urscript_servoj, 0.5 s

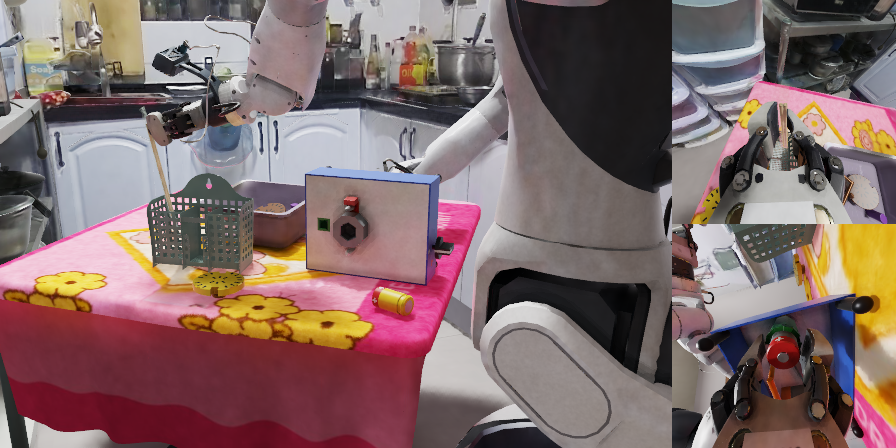R joints -32 -50 -17 -62 87 -28 52, 443 -59 90, 19 98 -9, -25 -4 -97, 49. L joints -6 -92 51 -59 -101 37 48, 699 144 257, 89 34 -29, 40 -90 19, 9. Camera -159 890 395, 52 -81 -28, -84 -54 0
servoj([-0.5664, -0.8705, -0.3044, -1.0750, 1.5160, -0.4899, 0.9115]) # right
rq_move(155) # right
servoj([-0.1102, -1.6048, 0.8827, -1.0273, -1.7617, 0.6457, 0.8360]) # left
rq_move(237) # left

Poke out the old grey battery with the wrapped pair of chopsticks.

rq_move(240) # right
servoj([-0.0036, -1.6531, 0.9033, -0.9297, -1.7407, 0.6134, 0.8366]) # left
rq_move(255) # left
